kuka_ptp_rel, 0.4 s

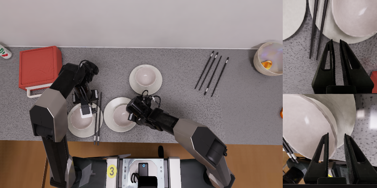R joints 53 123 -86 28 4 68, 256 40 61, 9 37 -93, -24 -89 -38, 21. L joints -15 125 -110 83 3 151, 319 257 107, -22 9 -97, -23 96 14, 13. Camera 151 11 843, 28 0 -96, 1 -100 1

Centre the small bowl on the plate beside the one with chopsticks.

R: PTP_REL {A1 0.03, A2 -0.17, A3 0.08, A4 -0.10, A5 -0.02, A6 0.05}
R: GRIP(22.0)
L: PTP_REL {A1 18.28, A2 -3.79, A3 5.18, A4 -8.84, A5 -3.16, A6 -13.05}
L: GRIP(11.9)
